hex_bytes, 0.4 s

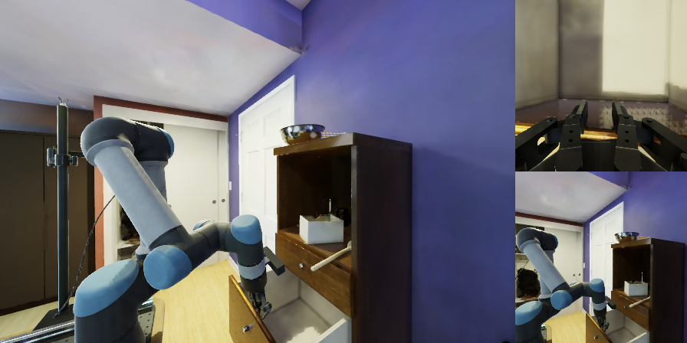R 2 417 492, 11 96 26, 50 17 -85, 30. Camera 497, 0 0 100, 100 0 0

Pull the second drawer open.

7D18027F28047F280CA4E
